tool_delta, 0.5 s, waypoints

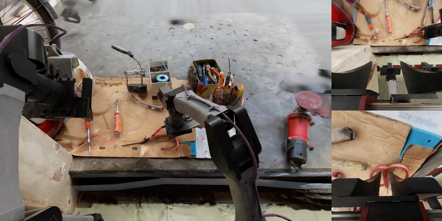R 5 686 376, 7 100 3, 18 1 -98, 27. L -262 401 284, 2 89 46, 100 -1 -3, 87. Camera 700, -2 80 59, 100 2 0

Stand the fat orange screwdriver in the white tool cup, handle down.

R503506495495501500501 L506500515500500500463
